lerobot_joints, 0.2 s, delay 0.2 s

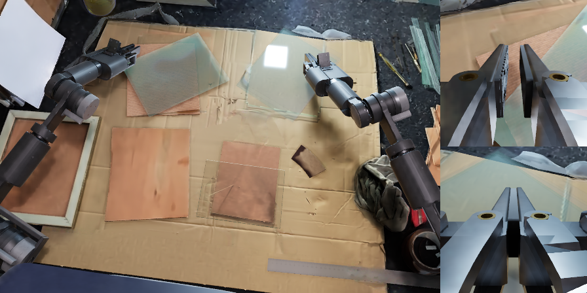R joints -51 73 53 -70 21 38 14, 790 -186 61, 81 25 -53, 30 -95 0, 0. L joints -109 -86 115 -84 0 45 -14, 765 302 44, 80 -21 -57, -26 -97 -1, 10. Camera 49 -49 975, 43 6 -90, 14 -99 0
{"right_j1.pos": -51.4, "right_j2.pos": 73.3, "right_j3.pos": 53.4, "right_j4.pos": -69.6, "right_j5.pos": 21.4, "right_j6.pos": 37.6, "right_j7.pos": 14.3, "right_grip.pos": 0, "left_j1.pos": -108.8, "left_j2.pos": -86.1, "left_j3.pos": 115.3, "left_j4.pos": -84.4, "left_j5.pos": 0.4, "left_j6.pos": 45.3, "left_j7.pos": -13.6, "left_grip.pos": 13}

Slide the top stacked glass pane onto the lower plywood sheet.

{"right_j1.pos": -51.4, "right_j2.pos": 73.3, "right_j3.pos": 53.4, "right_j4.pos": -69.6, "right_j5.pos": 21.4, "right_j6.pos": 37.6, "right_j7.pos": 14.3, "right_grip.pos": 0, "left_j1.pos": -107.9, "left_j2.pos": -87.9, "left_j3.pos": 116.2, "left_j4.pos": -85.2, "left_j5.pos": 2.6, "left_j6.pos": 45.9, "left_j7.pos": -14.2, "left_grip.pos": 29}
